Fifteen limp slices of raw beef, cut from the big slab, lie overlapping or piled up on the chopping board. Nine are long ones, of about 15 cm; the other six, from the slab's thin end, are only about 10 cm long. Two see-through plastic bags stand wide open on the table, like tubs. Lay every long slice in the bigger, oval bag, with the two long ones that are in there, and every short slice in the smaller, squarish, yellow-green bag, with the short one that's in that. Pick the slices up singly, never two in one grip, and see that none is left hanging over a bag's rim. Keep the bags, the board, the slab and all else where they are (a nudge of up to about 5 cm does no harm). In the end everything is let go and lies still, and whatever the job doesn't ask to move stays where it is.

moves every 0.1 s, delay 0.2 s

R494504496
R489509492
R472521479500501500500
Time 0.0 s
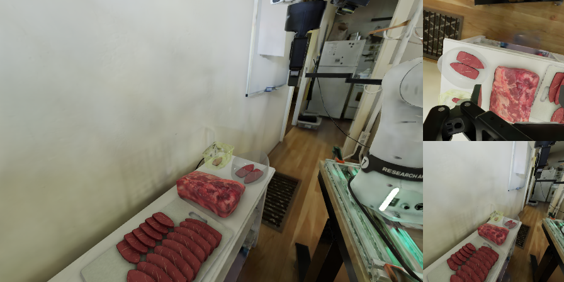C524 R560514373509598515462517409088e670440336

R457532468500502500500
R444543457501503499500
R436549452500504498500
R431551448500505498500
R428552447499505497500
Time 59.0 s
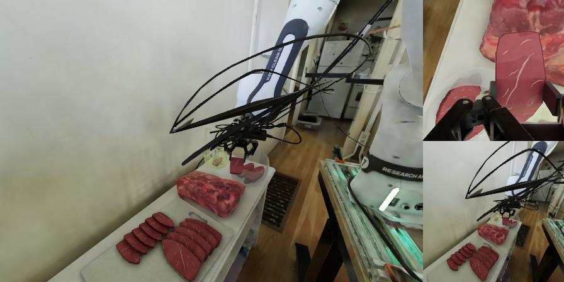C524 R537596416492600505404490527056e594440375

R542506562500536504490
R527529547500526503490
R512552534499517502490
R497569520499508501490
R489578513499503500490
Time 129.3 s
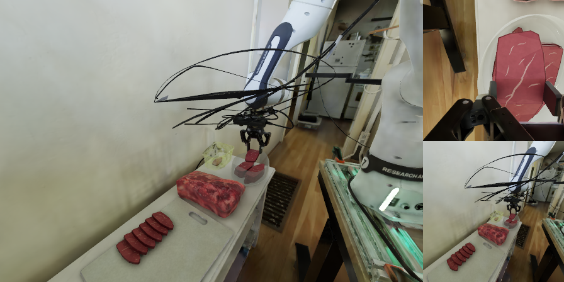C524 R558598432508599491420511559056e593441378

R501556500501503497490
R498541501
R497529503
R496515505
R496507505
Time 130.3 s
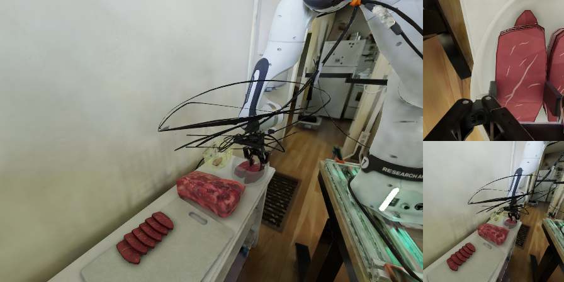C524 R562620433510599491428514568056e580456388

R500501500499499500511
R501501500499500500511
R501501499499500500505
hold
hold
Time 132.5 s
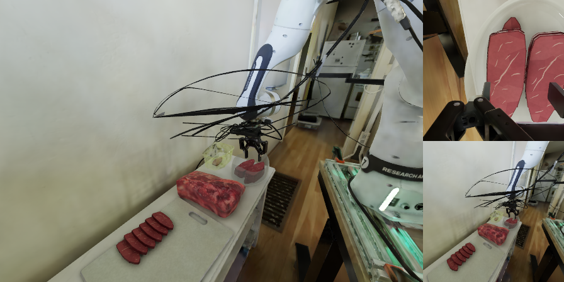C524 R553605433509599490423513563078e584448382

R433488433501471507500
R433496435501467508500
R431499442501463510500
R428499446502460512500
R425501449502459513500
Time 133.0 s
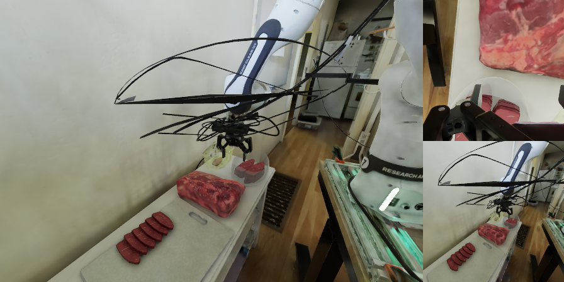C524 R528598410502599490407506535088e586444372

R423504449501458513500
R421507448501458513500
R419508448501458513500
R419512449501459513500
R418516449501460513500
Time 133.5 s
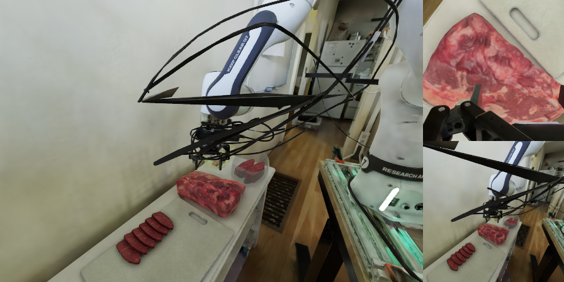C524 R497596384491599486403488477088e579449369

R422532452501463513500
R426546455501465512500
R443567467501470510500
R457582478501473509500
R472579489501482507500
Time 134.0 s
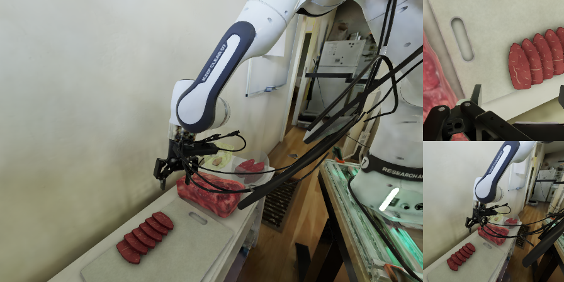C524 R471603364485597479428475436088e567462371

R481571496501490505500
R486551499501496504500
R488534498502498503500
R489517497502498502500
R492507497502499502500
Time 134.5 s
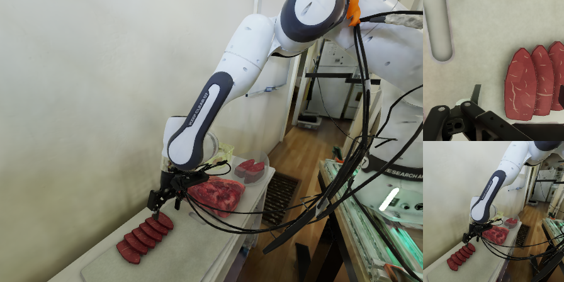C524 R466627362484596476439471426088e557481374

R494503497
R497503497
R499504497
R500505497
R500504498
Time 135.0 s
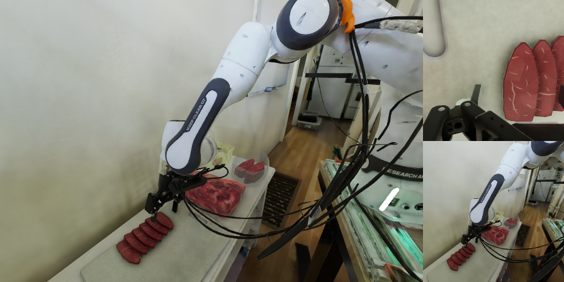C524 R464628361483596476440471426088e556484374

R500504498
R500502499
hold
hold
R500499502
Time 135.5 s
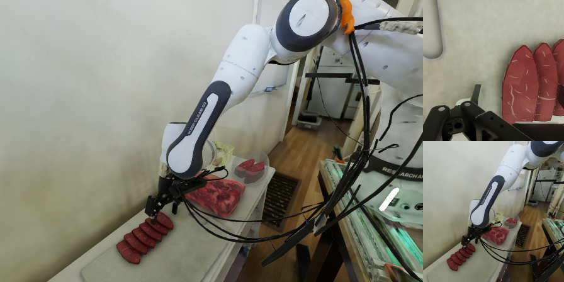C524 R464629360482596477441471425088e556485374

R500499502
R500499502
hold
hold
hold
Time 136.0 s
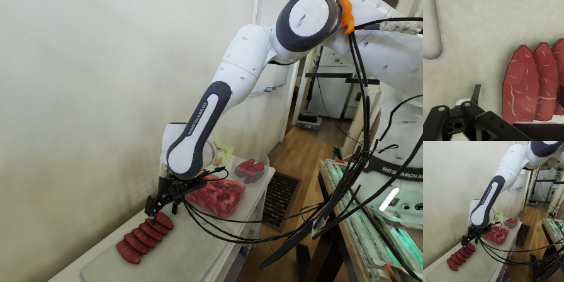C524 R464629361482596477440471425088e555485374

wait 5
R501499501
R500499502
R500498502
hold
R500499500500499500491
R501499500499499499491
R501499500499499499460
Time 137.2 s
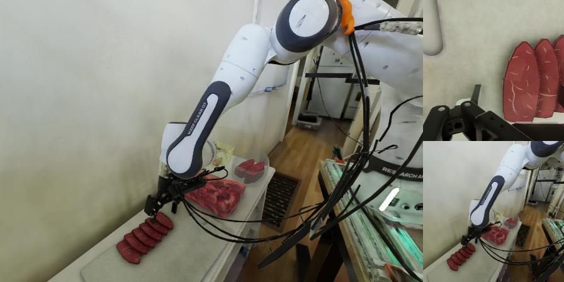C524 R463629361482596478440471425087e555485374

R501499500499499499460
R501499500500500500460
R501500500500500500460
R501500500500500500470
R501500500500500500478
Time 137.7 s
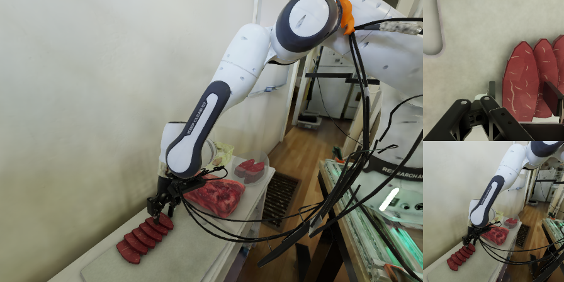C524 R463629361482596478440471425050e555485374

R501500500500500500486
R501500500500500500486
R501500500500500500486
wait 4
R502493501
R503487502
R505467505501500499490
R508449508502500498490
R514432517507500494490
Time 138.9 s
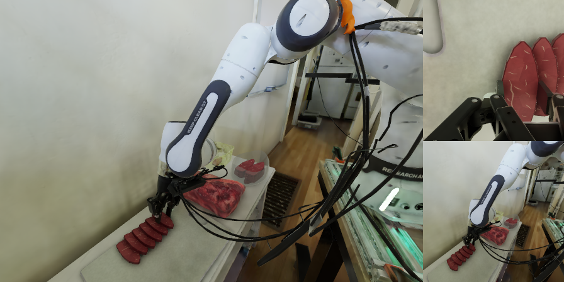C524 R463627362482596478440471425042e557482373

R521421525511500490490
R529430539514501488490
R535442547515501488490
R535465547513501490490
R533484544511501492490
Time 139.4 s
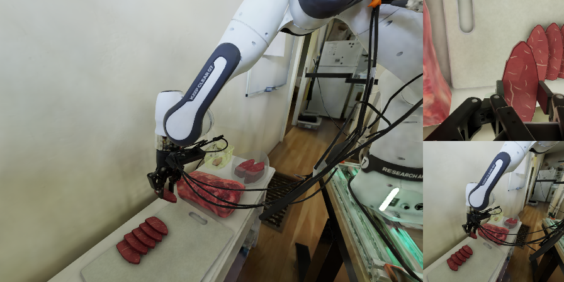C524 R467605372491599488439485422042e562468370

R524497530507501495490
R516502518505500497490
R508502506503500498490
R502500499
R499498495
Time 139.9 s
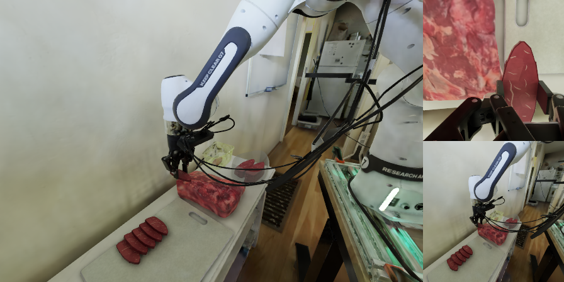C524 R478599388500600499438500422042e567460368

R498497494
R497497495
R498497496
R498498496
R499498498
